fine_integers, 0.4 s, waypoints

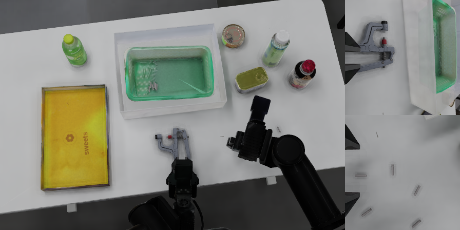R 397 -211 48, 10 -3 -99, -36 -93 -1, 63. L 364 -20 50, 77 -5 -64, -7 -100 0, 18. Camera 144 24 1368, 27 -2 -96, -7 -100 0
39708,-21103,4827,30699,-5764,1632,6312,36402,-2016,5020,28154,-975,13234,1846

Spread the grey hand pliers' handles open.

39719,-21468,4722,30664,-5811,1530,6314,35972,-2165,4798,28182,-971,13129,1976
